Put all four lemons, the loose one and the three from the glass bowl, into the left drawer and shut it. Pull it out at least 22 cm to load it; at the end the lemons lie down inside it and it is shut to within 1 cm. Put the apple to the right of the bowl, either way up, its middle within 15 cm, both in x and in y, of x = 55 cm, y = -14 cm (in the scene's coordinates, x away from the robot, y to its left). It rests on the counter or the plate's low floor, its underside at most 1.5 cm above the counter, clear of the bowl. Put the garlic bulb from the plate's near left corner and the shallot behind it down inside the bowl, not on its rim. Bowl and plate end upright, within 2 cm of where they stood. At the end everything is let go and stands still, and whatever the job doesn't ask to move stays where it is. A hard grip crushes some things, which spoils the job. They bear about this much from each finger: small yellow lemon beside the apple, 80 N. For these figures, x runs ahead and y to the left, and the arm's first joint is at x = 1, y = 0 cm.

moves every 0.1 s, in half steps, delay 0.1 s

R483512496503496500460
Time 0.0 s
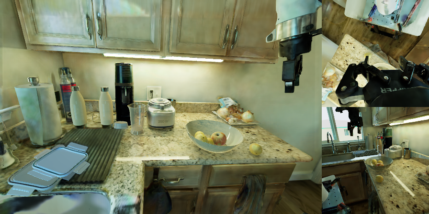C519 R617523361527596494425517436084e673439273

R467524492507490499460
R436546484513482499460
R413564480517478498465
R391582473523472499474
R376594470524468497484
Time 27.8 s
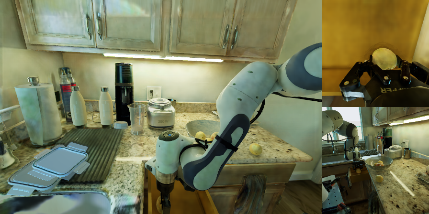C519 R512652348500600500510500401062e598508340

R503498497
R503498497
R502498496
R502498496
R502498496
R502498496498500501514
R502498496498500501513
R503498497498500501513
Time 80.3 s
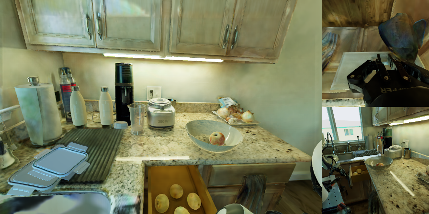C519 R531651313495583556400499492022e591497272

R468510664505494496500
R466508671505494496500
R467508669505494496500
R468508664505494496500
R468508658505492496500
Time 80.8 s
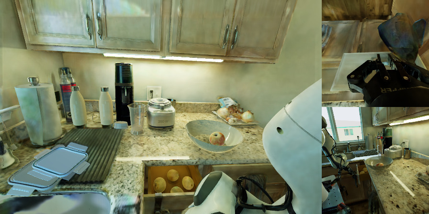C519 R528651340495583555400498494022e587500285

R468508652506492495500
R469508647507492496500
R471508628506492498500
R471510610506492498500
R474510589505490496500
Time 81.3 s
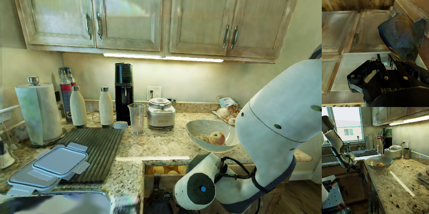C519 R527651360495583556400498494022e586504296

R474510571505490496500
R475510559505490496500
R475510554503492497500
R476510542503492497500
R478510533503492497500
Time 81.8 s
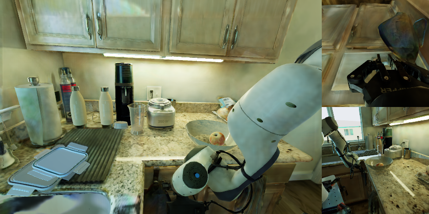C519 R526651370496583556400499494022e586506302

R477510525503492497500
R479510521503490497500
R479510518502490496500
R479510518502490496500
R480510517502494499500
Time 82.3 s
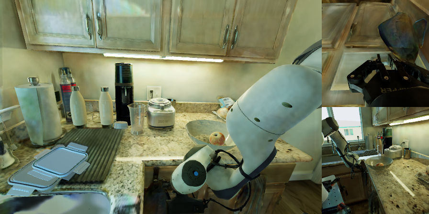C519 R525651372495582557400500492022e586507303

R485508513
R489504509
R494500505
R498496504
R501494502
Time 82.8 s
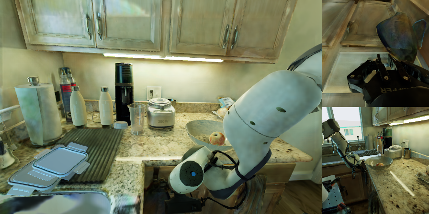C519 R523653374494582557401500489022e585510304

R504494502
R504494502
R504494502
R504494502
R504494502
R504494502
R504494502
R504482486
R506470471
R509446444
R514426419
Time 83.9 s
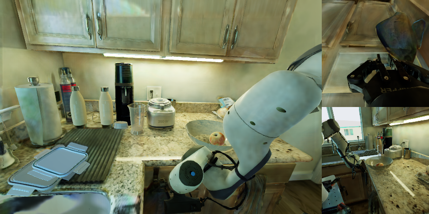C519 R522652373493582557401499490022e586508304

R522406401
R532396390500502497500
R539378405493496492500
R546364422486490491500
R552346447481480487540
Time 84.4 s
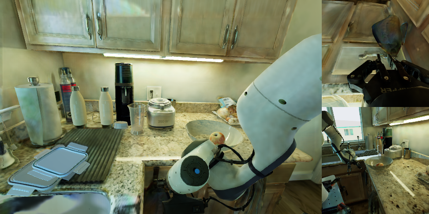C519 R519636362492581558401499487022e588494297

R555336460476474484540
R565332468471470482540
R570332471470466481540
R585340482467462481540
R596348488467460481532
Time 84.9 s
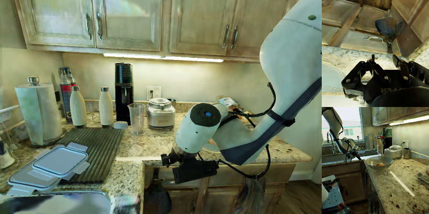C519 R522606365490588547404504471056e602468306

R613372505467458481523
R628392519469458482514
R638426533470458484505
R643454542473460484500
R643484548474462485500
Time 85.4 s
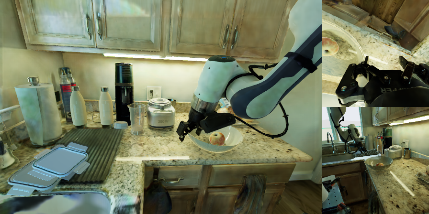C519 R539582377490595528414506449083e626450318

R638504552477464486500
R632518554477464486500
R627524557477464486500
R621526556474462485500
R614528560471460485500
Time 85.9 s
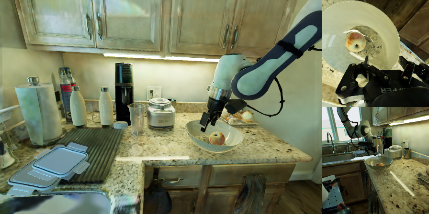C519 R566582396495599513427505432083e637446325

R594528556477468488500
R574532555483476493500
R544540536488484495500
R526546517490490495500
R502540499492494497500
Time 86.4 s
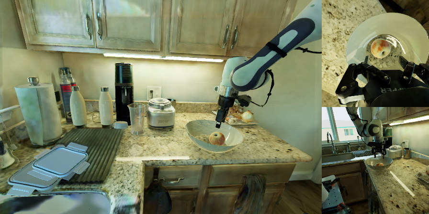C519 R587584410499600503439502421083e642447332

R488530486493496498500
R481522482
R483516480
R484514479
R484514479
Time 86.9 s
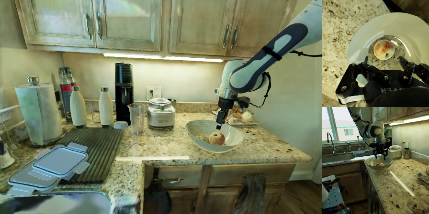C519 R588587412500600501440501420083e641449334

R487514482
R491510489
R496506495
hold
hold
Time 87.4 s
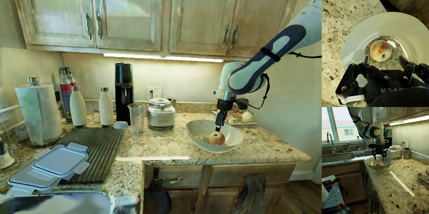C519 R586589409500600499442499419083e640450335

hold
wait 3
R502516499
R503532500
R503548500
R503558503
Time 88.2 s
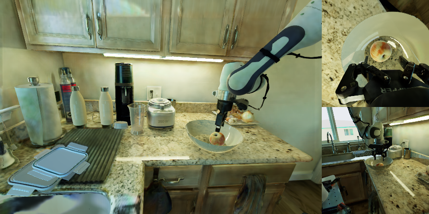C519 R586590409501600498441499419083e640451336

R499556508
R498552513505500503500
R496546514507500502500
R498542515507500502500
R498540515507498502500
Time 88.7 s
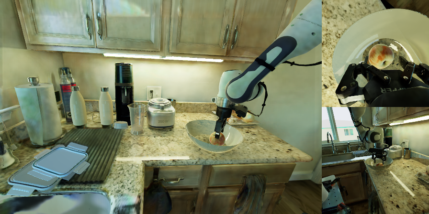C519 R587599408501600497441498420083e637454340

R498540515507498502500
R498530515507498502500
R499520514507498502500
R499512514506498500500
R498506513506498500500
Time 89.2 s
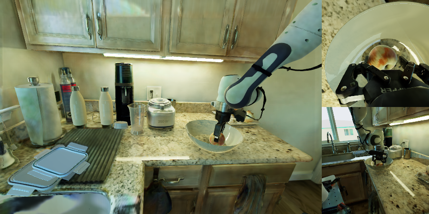C519 R587604408500600497440498420083e636457342

R498504513506498500500
R499504511506498500500
R501506510506498500500
R501506507
R503504503
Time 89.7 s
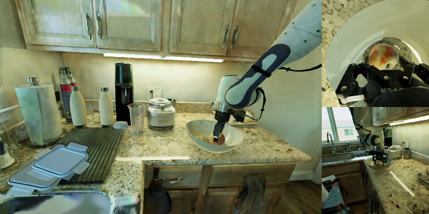C519 R586604409500600499441499419083e636457343

R504502502
R504502502
R506502500
R504502499
R504502499
R504502499
R504502499
R503500497
R503500497
hold
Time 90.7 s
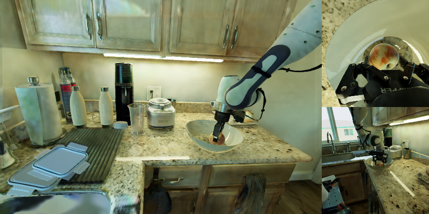C519 R586605410500600500441500419083e635458343

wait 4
R500498500500500500460
R500498500500500500460
R500500500500500500460
R502500499500500500460
R502500499500500500460
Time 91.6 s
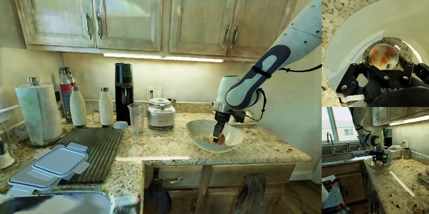C519 R586605410500600500441500419080e636457343

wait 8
R500478500
R500458500
R502422499
R500384497
R520348504
R538324510
R578340522
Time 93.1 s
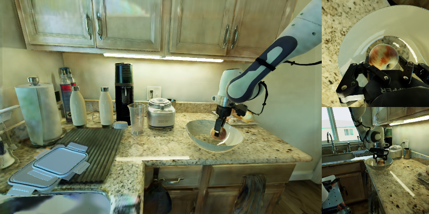C519 R588594412500600501440501420080e639453339

R608364533
R633404540496494501490
R643436545494494502490
R641464546494494505490
R636480549494494505490
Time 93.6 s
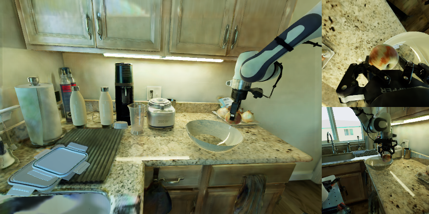C519 R611576422503600502439503421080e650445331

R628500550495494507490
R623514552495494507490
R600552551495494507490
R581586554498494507490
R542612548501494507490
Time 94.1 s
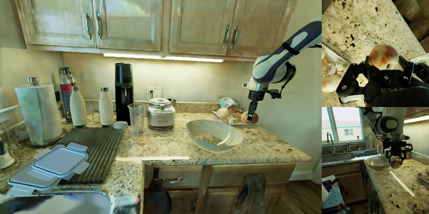C519 R640580429503600500439502421080e656446335

R510626542501494507490
R486612536501494507490
R475592532501494507490
R472564535501494507490
R472544535501494507490
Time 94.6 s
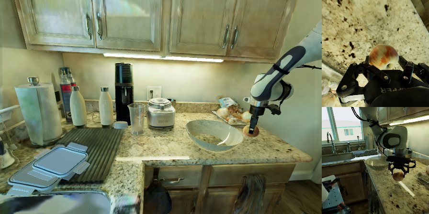C519 R647602431503600499439501421080e655455348

R474520534502494509490
R472504532504496507490
R472496529504496507490
R474496528502496509490
R474496525502496509490
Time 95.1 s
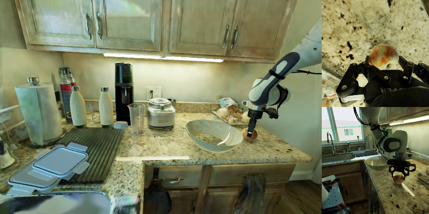C519 R647607432503600499440501420080e654458352

R474496525502496509490
R479498521502496506490
R488498516
R494498508
hold
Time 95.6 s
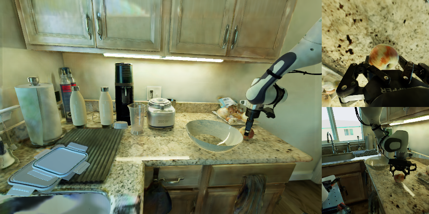C519 R644606435500600500441500419080e654459353

R503498497
R502498496
R502498496
R500498494
R500498494
R500498494
R500498494
R500498494
R500498494
R500498494499500498514
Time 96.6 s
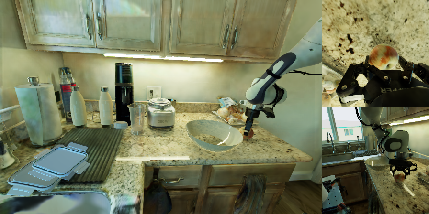C519 R644606436500600500441500419080e654459353

R500498494
R502496496
R500496497
R502498496
R500498494
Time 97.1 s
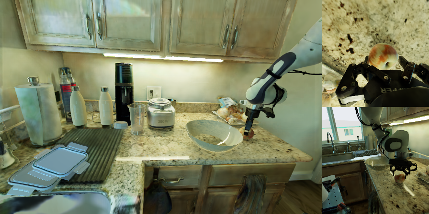C519 R644606436500600501441500419084e654459353

R500500494
R500500494
R502500496
R502500496
R502500496
R503502497
R503502497
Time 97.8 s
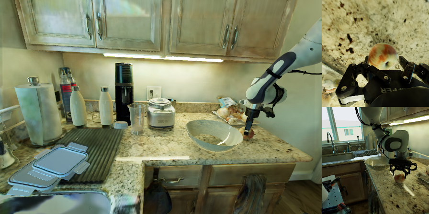C519 R644606435500600500442500419084e654459353

hold
hold
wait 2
R500488500
R500474500
R500458500
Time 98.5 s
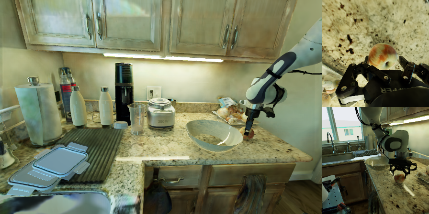C519 R644606435500600500441500419084e654459352

R500444503
R500424503
R501410504
R501414520504484502500
R505424536504468502500
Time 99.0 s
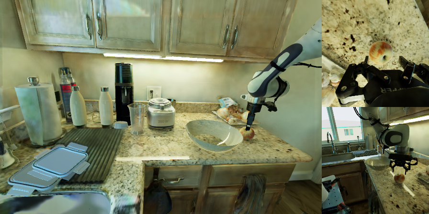C519 R644596435501600499441500419084e655454348

R507452560504444502500
R511476583504426502500
R509498617503416503486
R505514642503412503486
R498524653504410505489
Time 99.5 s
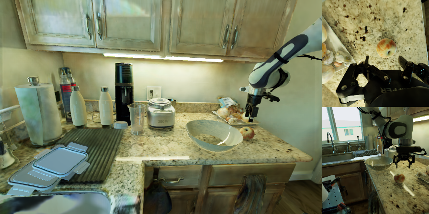C519 R645586443502600501473502404076e657453346

R494532651504412505500
R489534642502410506500
R486532637502410506500
R484528634502410506500
R485526632504412507500
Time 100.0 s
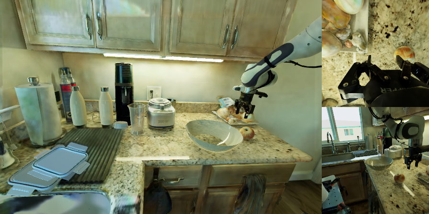C519 R645588462501600502526502403070e660464358

R488524620504426507500
R490524607504438507500
R492522582504460507500
R492518560502476509500
R493514543502486509500
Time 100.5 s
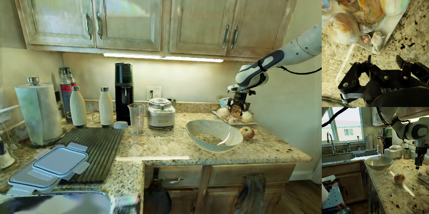C519 R644590476500600503560502420070e662475366

R494510532502490509500
R495508528502492509500
R495508525501494507500
R498508523501496507500
R499506520
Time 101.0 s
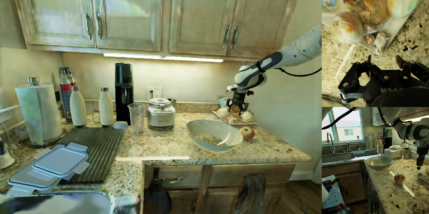C519 R643591479498600503563503423070e663478368

R498504513
R495500507
R494496500
R495496497
R496496495
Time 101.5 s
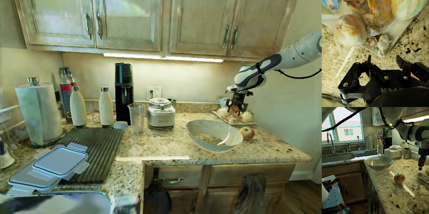C519 R644592482496600504564505423070e664481370

R498496494
R500498494
R500498494
R500498494
R500498494
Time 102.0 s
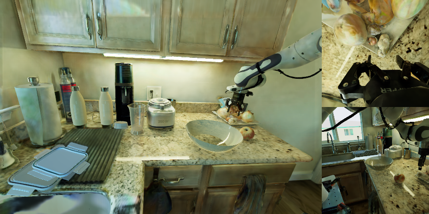C519 R643592482496600504564505423070e664481370

R502498496
R502498496
R503498495
R503498495
R505498496
R507514496500504497500
R510532499502510499500
R508546501502512499500
R507554508503516500500
R500556516504512502500
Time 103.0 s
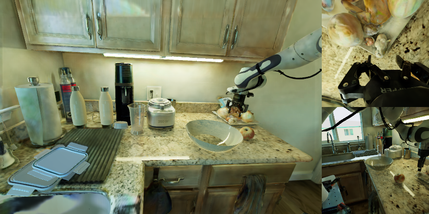C519 R645594480497600502562503422070e664481370

R496556520506510500500
R494556521506508500500
R493554525507508502500
R492552528507506502500
R494550529507506502500
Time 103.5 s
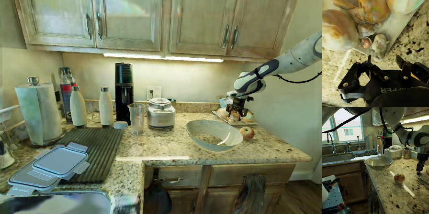C519 R645602478497600501560502420070e663484371

R494540529507506502500
R495528531508506501500
R494520532508506501500
R494514532507506499500
R494514529507506499500
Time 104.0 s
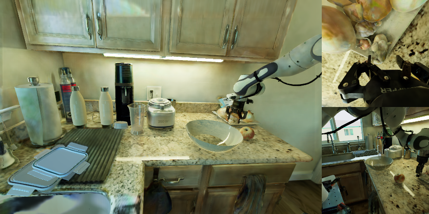C519 R645605478497600501560503420070e663487372

R494514529506506500500
R495516525506504500500
R500514518
R502510511
R502502506
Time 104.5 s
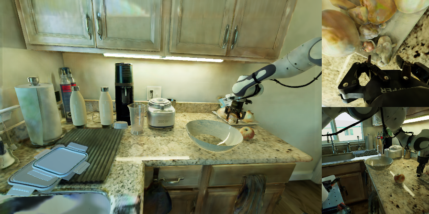C519 R644607482496600503558505419070e663489373

hold
R499494498
R499494496
R498496494
R499498493
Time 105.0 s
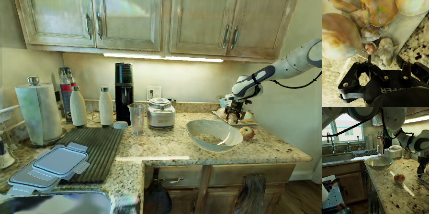C519 R644608483497600504558505419070e663491373

R499498493
R499498493
R499498493
R502498493
R502498493
R502498493
R502498493500500500460
R502498493500500500460
R503496495500500500460
R502496496500500500460
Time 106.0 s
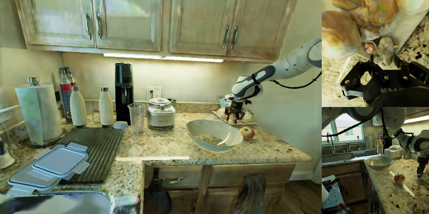C519 R644608482497600504558505419053e663490373

R502496499500500500460
R500500500500500500460
R498500501500500500460
R498498501500500500460
hold
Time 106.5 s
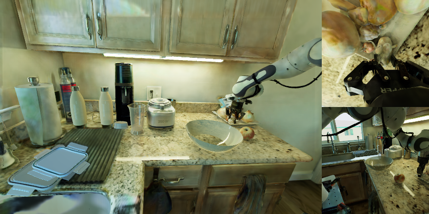C519 R644607482497600504558505419040e663489373

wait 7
R502482496
R501462492
R502442475
R504430456
R504424419500500500490
R505424390
R488422362
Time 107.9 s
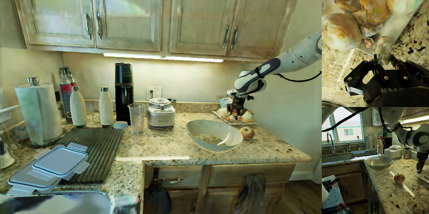C519 R644598478497600505558506419040e664480368

R471420342503500500490
R443422337506502500490
R425426338507502499490
R406434346507502499490
R395440358508502501490
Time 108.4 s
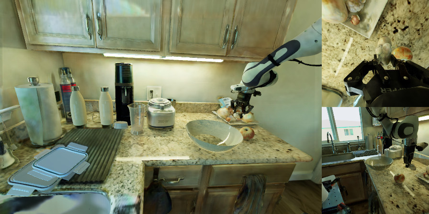C519 R635585454497600506559506419040e662459353

R384446376508502501490
R377452390508502501490
R372458402508502501490
R368464413510502499490
R364474420511502501490
